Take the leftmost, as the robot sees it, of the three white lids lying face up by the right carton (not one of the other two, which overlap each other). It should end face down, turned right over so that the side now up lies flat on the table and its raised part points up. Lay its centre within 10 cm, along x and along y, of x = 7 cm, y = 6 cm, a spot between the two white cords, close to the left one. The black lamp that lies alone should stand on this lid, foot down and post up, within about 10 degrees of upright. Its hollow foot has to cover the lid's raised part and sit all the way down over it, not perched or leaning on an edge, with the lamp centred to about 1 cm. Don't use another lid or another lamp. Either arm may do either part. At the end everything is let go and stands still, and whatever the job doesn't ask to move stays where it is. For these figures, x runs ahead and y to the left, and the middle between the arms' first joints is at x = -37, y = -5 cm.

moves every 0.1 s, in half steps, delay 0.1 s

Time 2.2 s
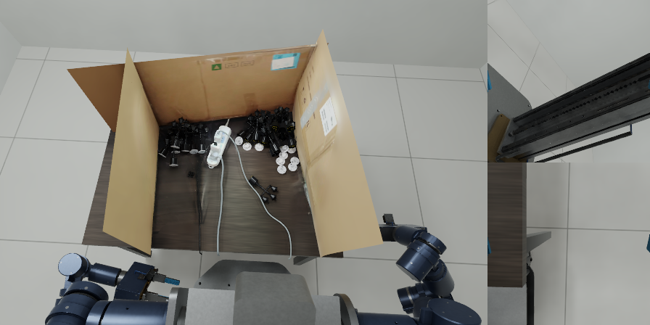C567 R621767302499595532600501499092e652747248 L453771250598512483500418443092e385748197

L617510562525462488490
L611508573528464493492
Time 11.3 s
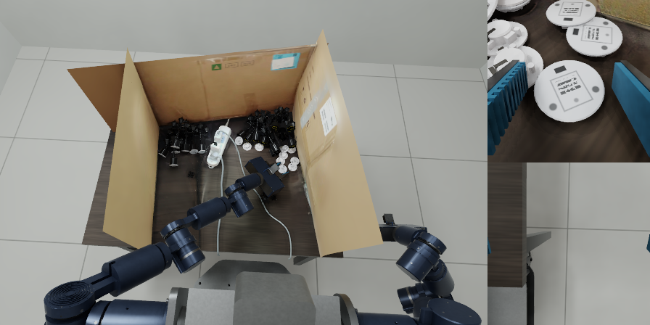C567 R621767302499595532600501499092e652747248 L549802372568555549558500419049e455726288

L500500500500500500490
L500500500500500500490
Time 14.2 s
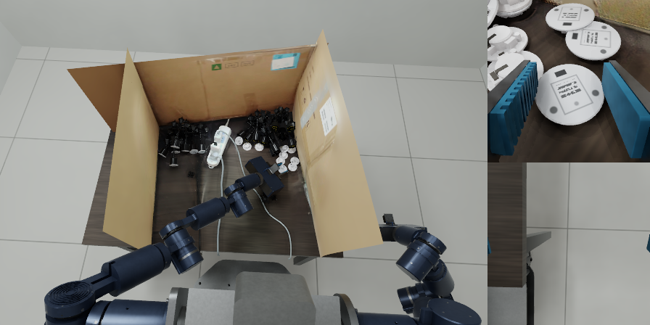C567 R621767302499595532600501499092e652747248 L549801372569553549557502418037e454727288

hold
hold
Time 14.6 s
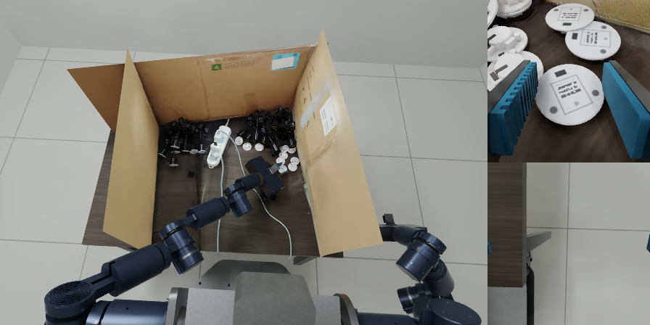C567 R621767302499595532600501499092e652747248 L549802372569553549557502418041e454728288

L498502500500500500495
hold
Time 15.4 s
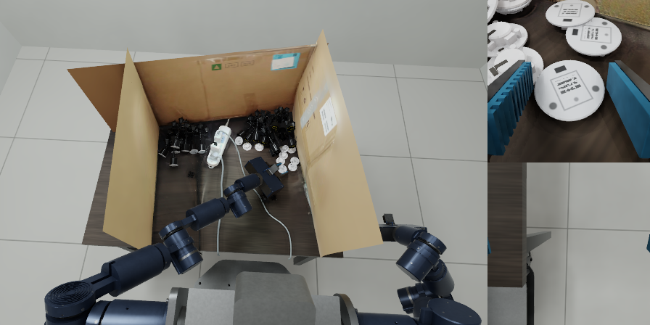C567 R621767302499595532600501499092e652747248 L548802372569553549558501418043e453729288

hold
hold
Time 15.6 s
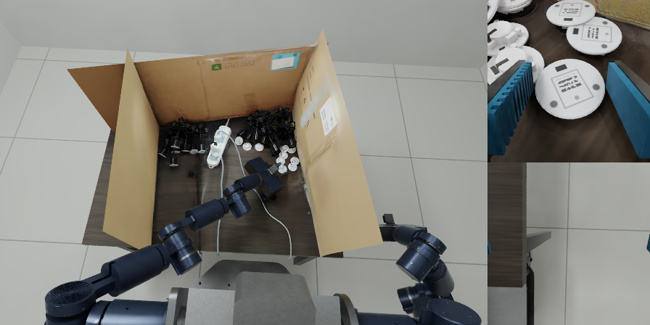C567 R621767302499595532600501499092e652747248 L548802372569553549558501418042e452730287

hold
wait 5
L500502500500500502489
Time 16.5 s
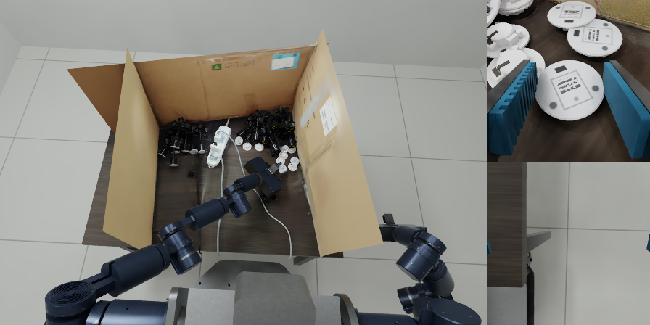C567 R621767302499595532600501499092e652747248 L548802372569553549558502418038e452729287

L500500500500500500494
L494510497498500502494
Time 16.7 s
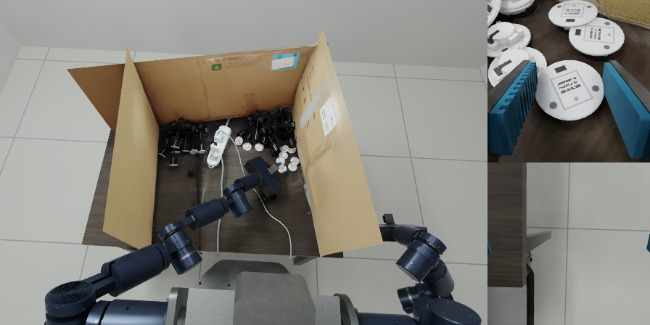C567 R621767302499595532600501499092e652747248 L548802373569553550558502418037e452729287

L500502498500500500504
hold
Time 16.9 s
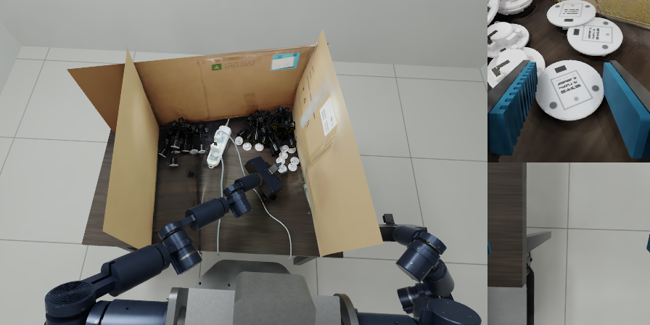C567 R621767302499595532600501499092e652747248 L548802372569553549557502418037e453729288

hold
hold
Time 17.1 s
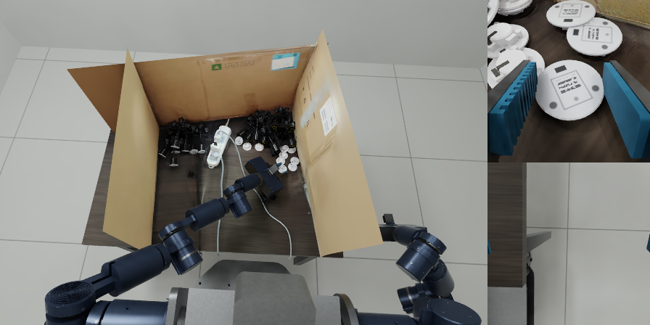C567 R621767302499595532600501499092e652747248 L548802372569553550557503418037e453729287

hold
L498494500
L498490500
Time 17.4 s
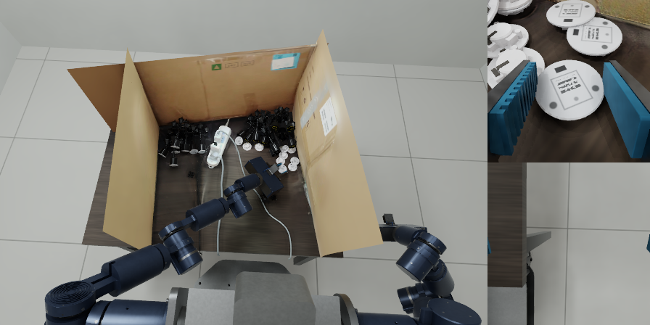C567 R621767302499595532600501499092e652747248 L548802372568553550557503418037e452730287

L494486497
L495482495
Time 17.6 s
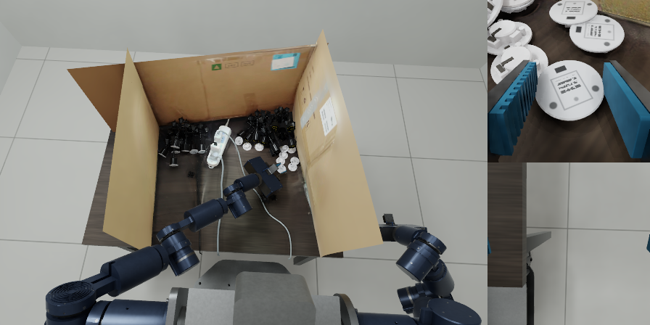C567 R621767302499595532600501499092e652747248 L547801372568554550557503418037e450732286

L491486492
L489484492
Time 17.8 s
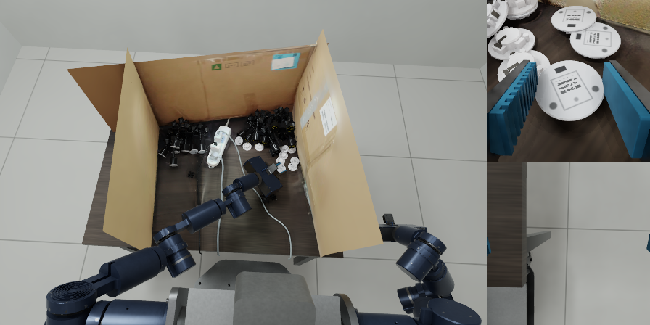C567 R621767302499595532600501499092e652747248 L547799372568554550557503418037e447736285

L493492495
L500496498
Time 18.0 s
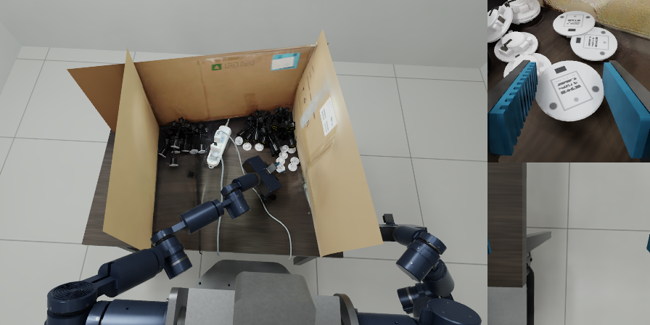C567 R621767302499595532600501499092e652747248 L546797371568554550558503418037e444738285

hold
hold
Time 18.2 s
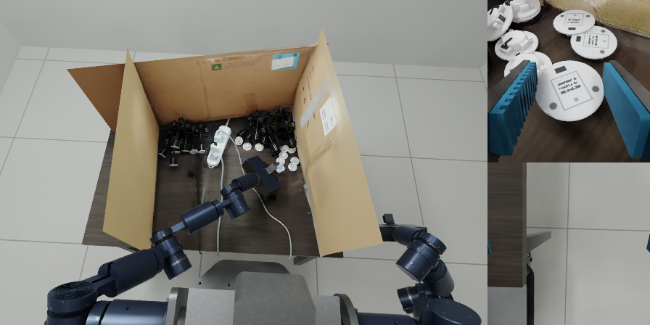C567 R621767302499595532600501499092e652747248 L545797371568554550558502418037e444738284

hold
L496490497498492498500
L493482495498482498500
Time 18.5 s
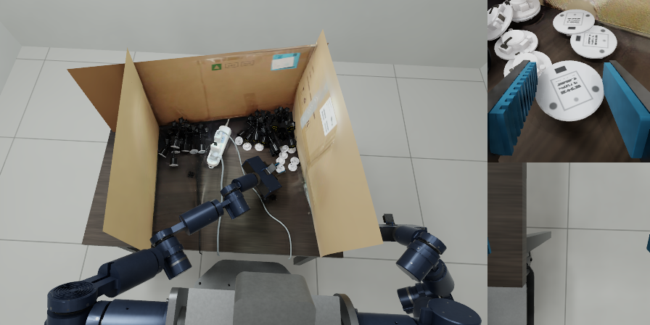C567 R621767302499595532600501499092e652747248 L545797371568554550559502419037e444739283

L481466468506476503500
L468456443509472508500
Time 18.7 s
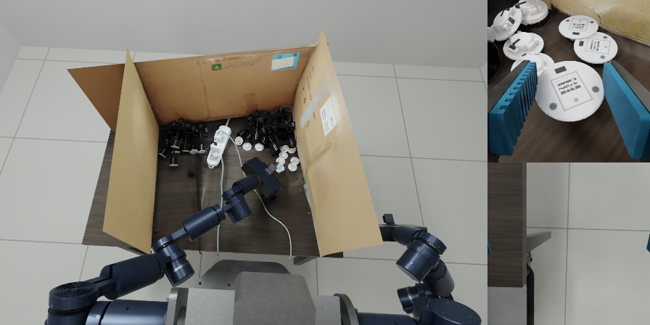C567 R621767302499595532600501499092e652747248 L544794369564553556565502424037e446744276

L452464416516482523500e485560402
L446466397524496535500e460554419
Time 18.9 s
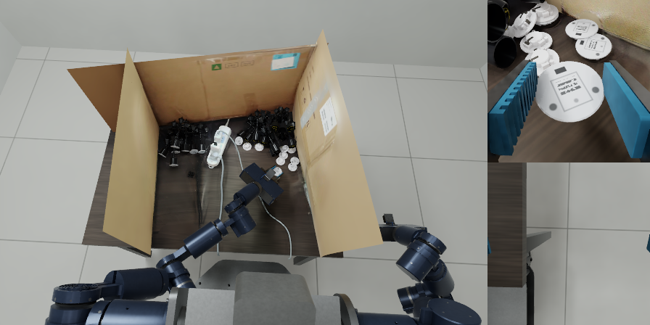C567 R621767302499595532600501499092e652747248 L540789362555554564572509431037e447750264

L435488411537520553500
L433498433547536565500
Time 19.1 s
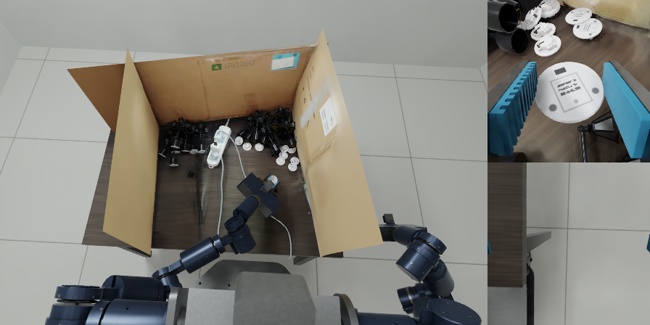C567 R621767302499595532600501499092e652747248 L534785352548554569567528431037e442756257

L429508444549540568500
L428508448548542570500e416524481
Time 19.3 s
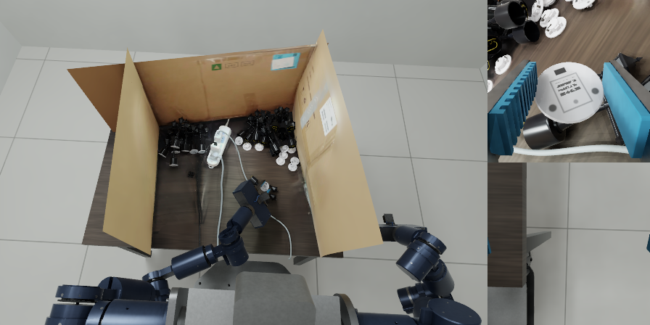C567 R621767302499595532600501499092e652747248 L526786345544553572546556431038e433759255

L427510452548542570500e425520468
L434508451549542568500
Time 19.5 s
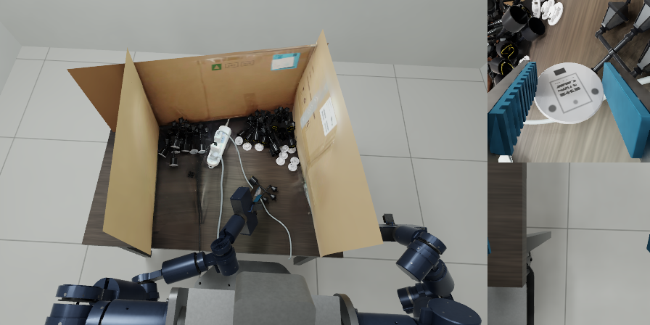C567 R621767302499595532600501499092e652747248 L518786340542551575516578439037e424762253

L448514462544544571500
L462520473541544575500e471508460
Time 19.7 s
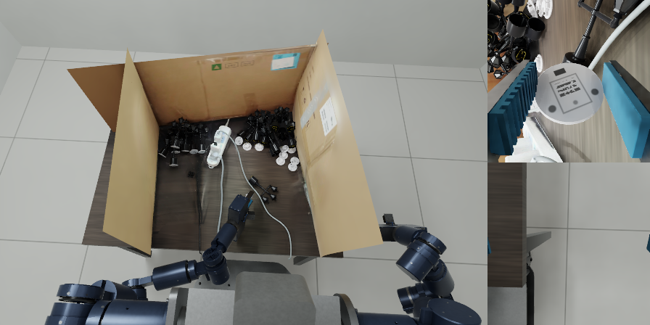C567 R621767302499595532600501499092e652747248 L512787335541548578483588455037e417763249

L477520484537544576500e487506469
L488522488535544575500
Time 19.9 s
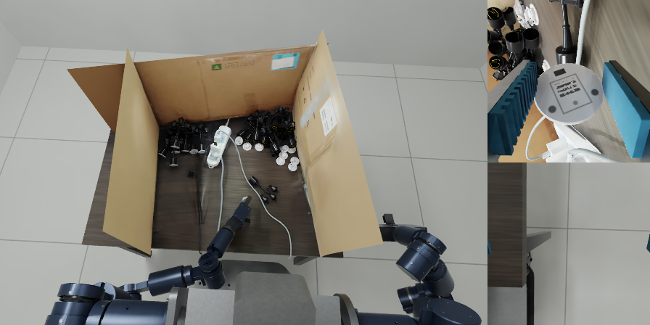C567 R621767302499595532600501499092e652747248 L509789332540548578451583474037e414764246

L490520490535544575500
L487520494535542575500e499502484
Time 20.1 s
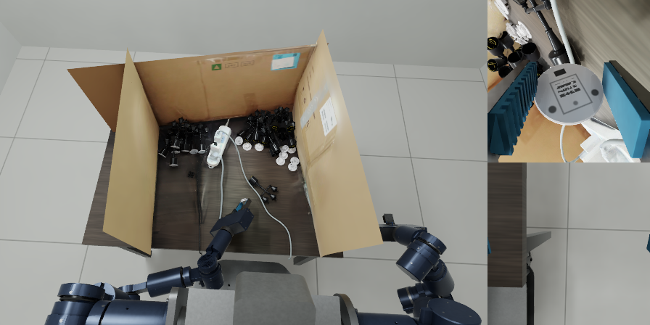C567 R621767302499595532600501499092e652747248 L507791331539549578431572490037e413764245

L489520492533542573500e502502480
L492520490534542571500
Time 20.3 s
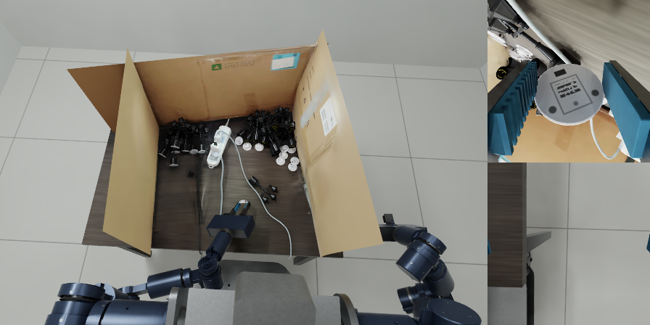C567 R621767302499595532600501499092e652747248 L506794330537550578410540517037e413764244

L491520494525532553500
L492522497518522536500e498502489
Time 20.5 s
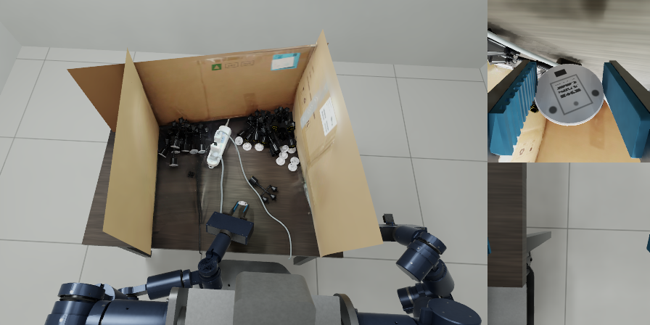C567 R621767302499595532600501499092e652747248 L505796330536550579407514533037e412765243

L498522498509510518500e506502477
L500522498
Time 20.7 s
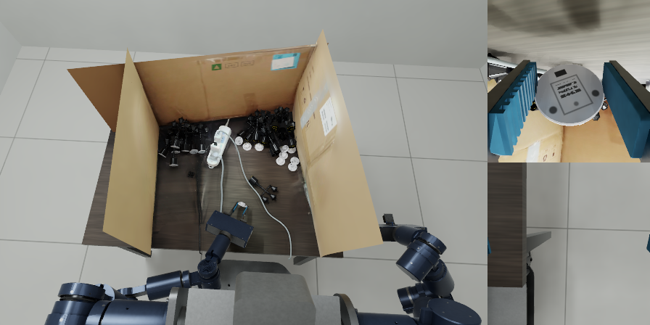C567 R621767302499595532600501499092e652747248 L504799329536549579409501540037e412765242

L500510500
Le504500489
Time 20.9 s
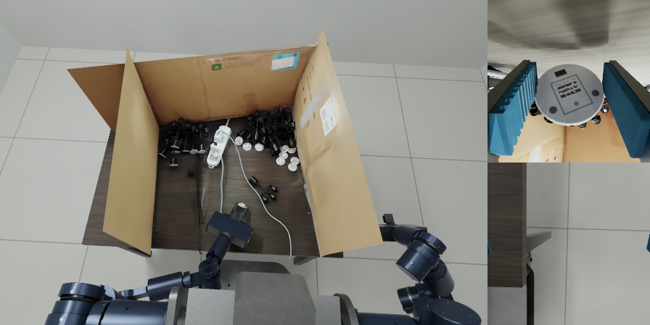C567 R621767302499595532600501499092e652747248 L504801329535550579409500541037e412765241

L500500498500500500519e504500487
L502500498500500500519
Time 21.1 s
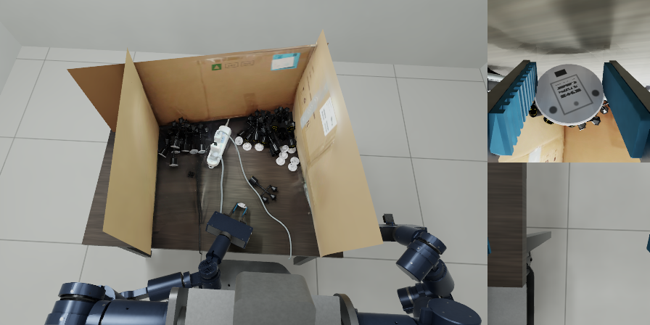C567 R621767302499595532600501499092e652747248 L504801329535550579409500540044e413765240

L502500500500500500506
hold
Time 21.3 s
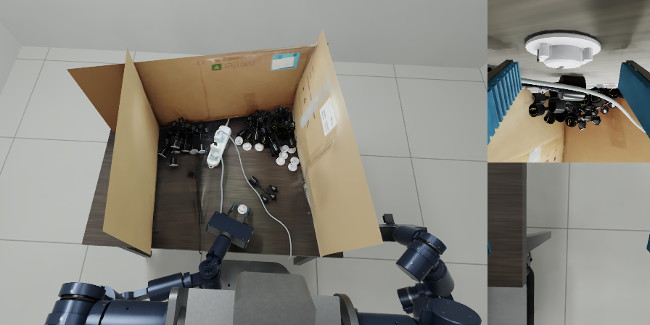C567 R621767302499595532600501499092e652747248 L504801329535550579409500540056e413765240

hold
hold
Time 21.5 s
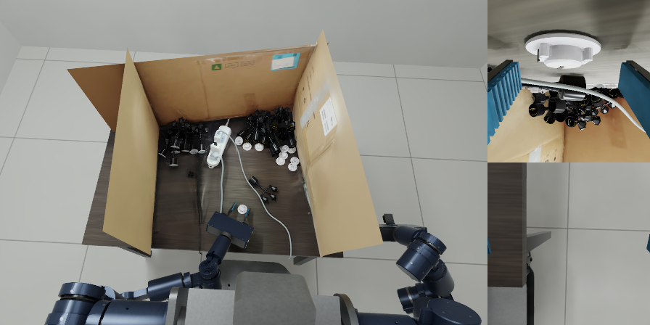C567 R621767302499595532600501499092e652747248 L504801329535550579409500540056e413765240

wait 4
L498482498500500500489
L495462495500500500489
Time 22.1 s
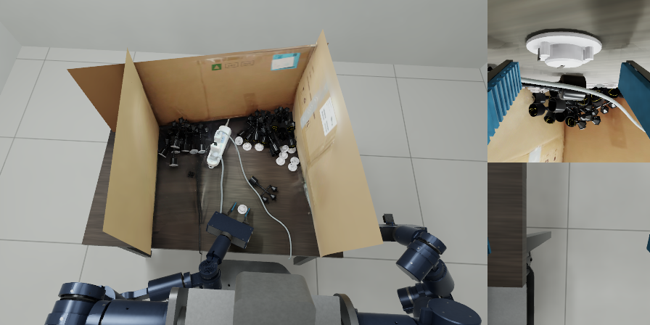C567 R621767302499595532600501499092e652747248 L504800329535549580409500540053e413765240

L510456512482478485500e572498464
L525454531467456472500e638486458
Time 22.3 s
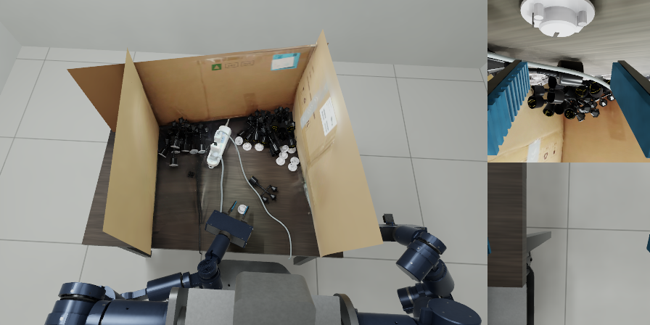C567 R621767302499595532600501499092e652747248 L504795330534550580407503537047e417765238

L532458534459446466500
L536462539456444464500
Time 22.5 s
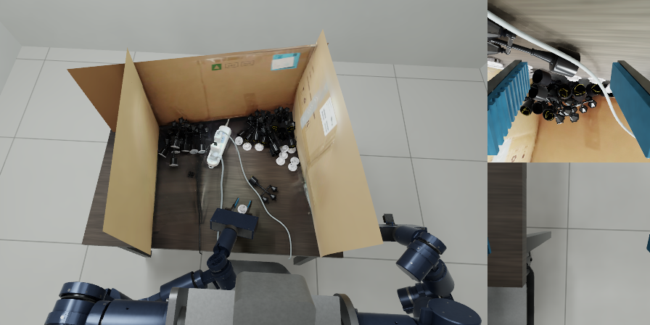C567 R621767302499595532600501499092e652747248 L507791333526558578403518519047e432762235

L536466537461450467500
L533468532467456472500
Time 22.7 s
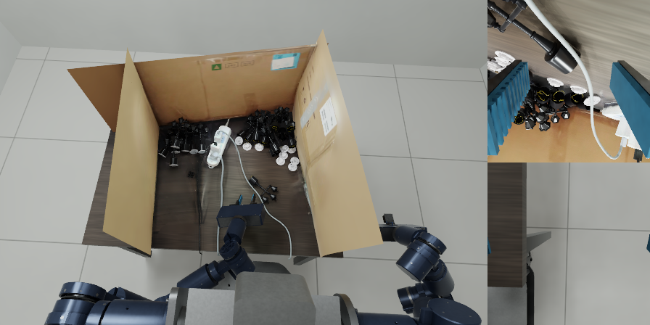C567 R621767302499595532600501499092e652747248 L510788336520565573404529500047e445759236

L522478522477470482500e543466565
L514484515488482490500e505486560
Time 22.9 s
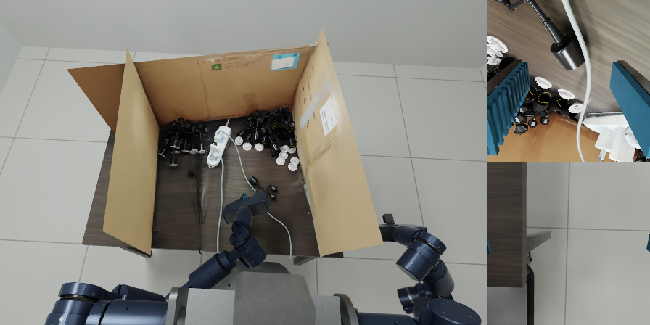C567 R621767302499595532600501499092e652747248 L514785340515573566411539476047e456752242

L505492507495492495500
L501496504
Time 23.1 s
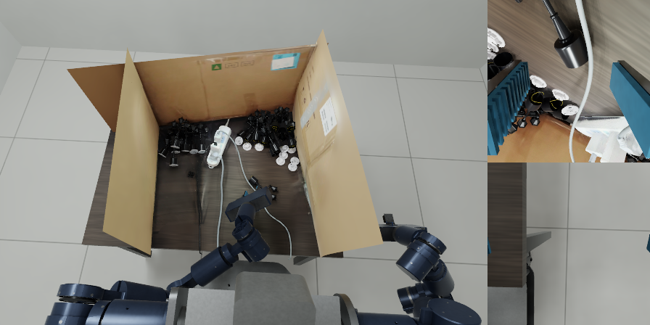C567 R621767302499595532600501499092e652747248 L514784342513576564414541470047e457751247

hold
hold
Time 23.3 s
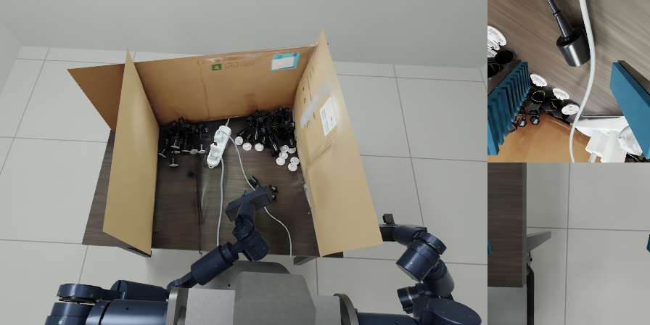C567 R621767302499595532600501499092e652747248 L514783342514576564414541469047e457750248

L506500499498500498500e499500506
L522498500497500493500e496498522
L540498503494498487500e492494541
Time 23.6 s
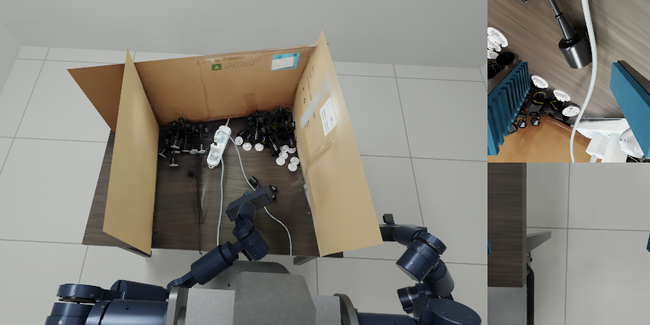C567 R621767302499595532600501499092e652747248 L516783342515576563415543469047e457750250

L550500505491496484500e490488557
L550504505489494484500e487482571
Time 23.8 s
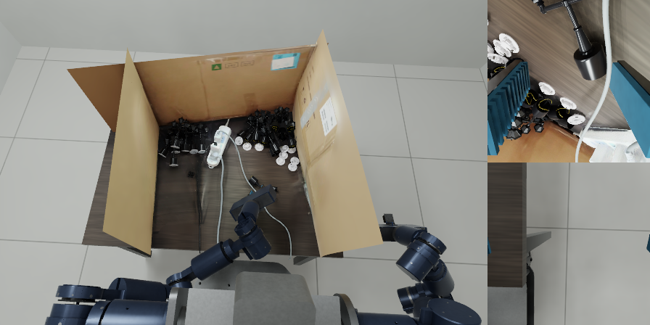C567 R621767302499595532600501499092e652747248 L521783342519577561418547466047e456749255

L542508506484490485500e483476580
L525514509482486489500e483468584
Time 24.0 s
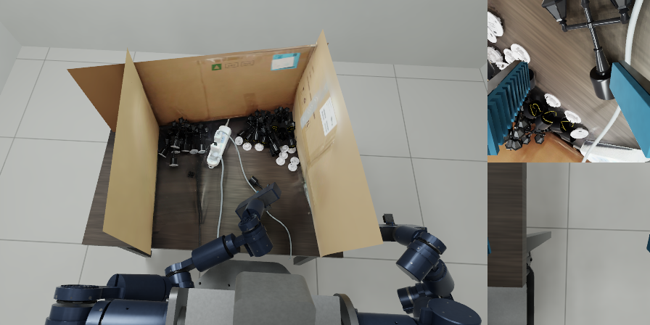C567 R621767302499595532600501499092e652747248 L526784342522579558423550461047e454747262

L509516516483482493500e483462582
L490516521485478495500e482458576
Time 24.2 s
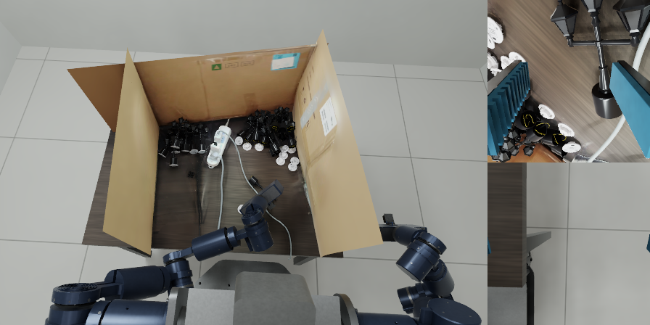C567 R621767302499595532600501499092e652747248 L529786343522582553428550453047e453744271

L477514524484476497500e483458570
L471510523488478500500e488460557
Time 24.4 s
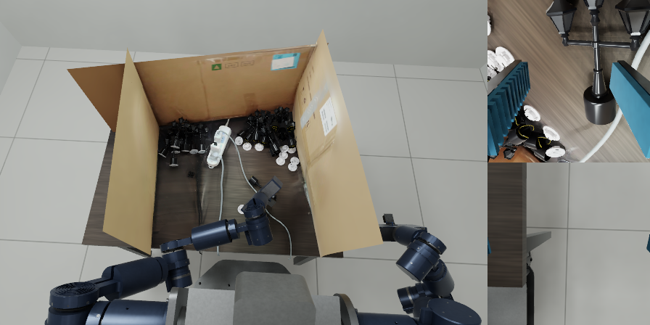C567 R621767302499595532600501499092e652747248 L528788344520584551432549446047e451740278

L474504520492480501500e491468541
L481502515496488501500e496478524
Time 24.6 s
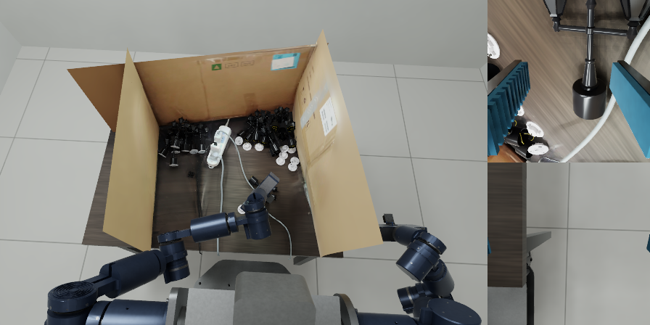C567 R621767302499595532600501499092e652747248 L525789347516586548437546437047e450736284

L493500507e499492508
hold
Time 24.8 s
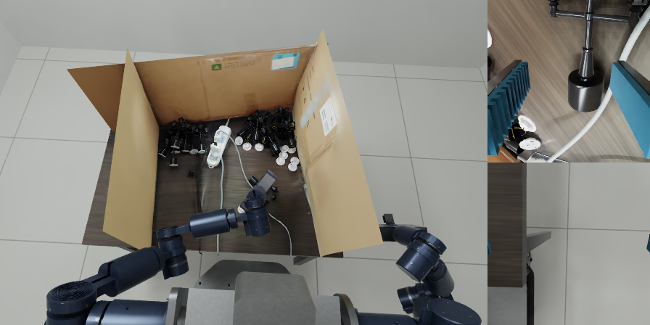C567 R621767302499595532600501499092e652747248 L523789348514587547440545433047e449733287

hold
hold
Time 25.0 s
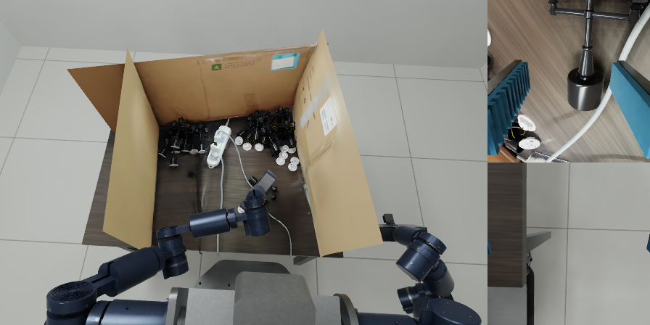C567 R621767302499595532600501499092e652747248 L523790348513587547440545433047e449733287

hold
L499514504495498503500
L498526510491498506500
L499534516492498509500
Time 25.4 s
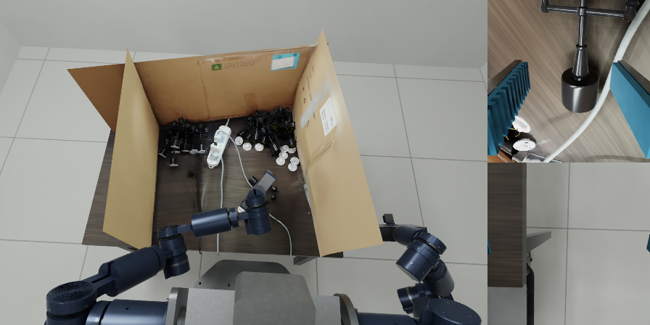C567 R621767302499595532600501499092e652747248 L522791349511588546440543432047e450732287

L501542518492498509500e543476487
L494532513e524498482
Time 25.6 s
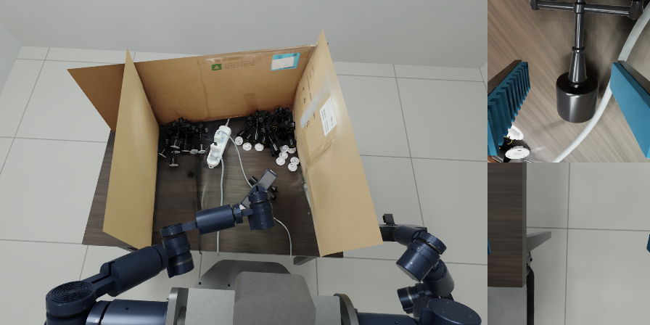C567 R621767302499595532600501499092e652747248 L522796351507590542439537430047e454729287

L487520504
L482512509
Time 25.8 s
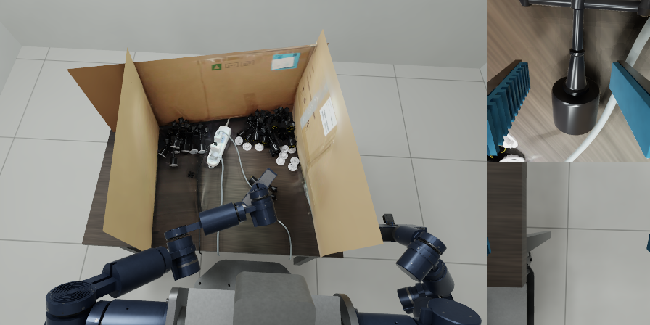C567 R621767302499595532600501499092e652747248 L521799352506591541439536429047e456728286

L481504515
L483500515
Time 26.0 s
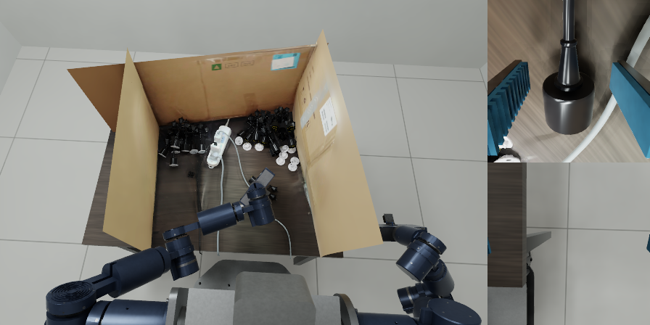C567 R621767302499595532600501499092e652747248 L519800353506591541439536429047e455730286

L485500514
L490500508
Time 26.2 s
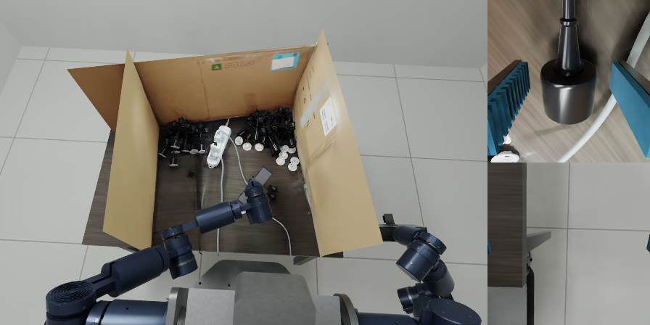C567 R621767302499595532600501499092e652747248 L517800355506591541439536429047e453730287

Le501506494
Le503506492
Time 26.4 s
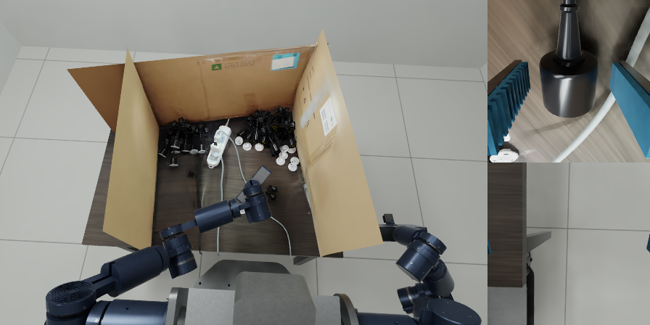C567 R621767302499595532600501499092e652747248 L516800356506591541439536429047e453730287

hold
hold
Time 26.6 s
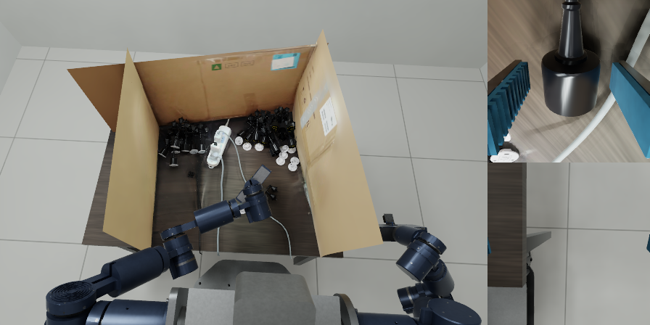C567 R621767302499595532600501499092e652747248 L517800356507591541439536429047e453730286

hold
L502504500
L504508503
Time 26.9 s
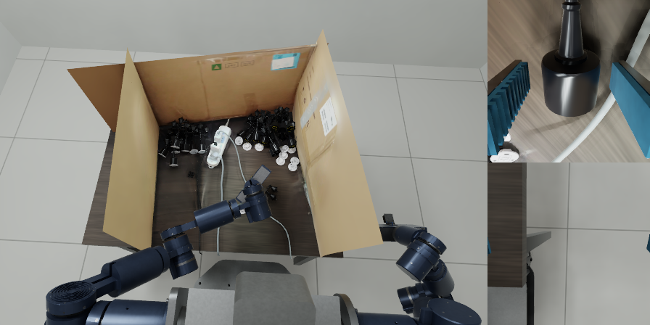C567 R621767302499595532600501499092e652747248 L517800356506591541439536429047e453730286

L503508505500500498492
L503506505500500498492
